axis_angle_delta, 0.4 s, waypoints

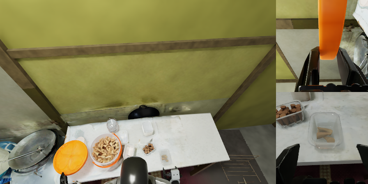R 126 -231 94, 87 8 -48, 8 -100 -1, 81. L 74 429 212, 93 37 -1, 0 0 -100, 22. Camera -81 0 1132, 66 -1 -75, -1 -100 1

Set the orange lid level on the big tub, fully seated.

right position: 0.0 0.0 0.0; rotation: -0.87 0.00 0.49 0.1; gripper: 8.2
left position: 6.5 -8.8 4.0; rotation: -0.01 -0.09 -1.00 29.5; gripper: 0.0
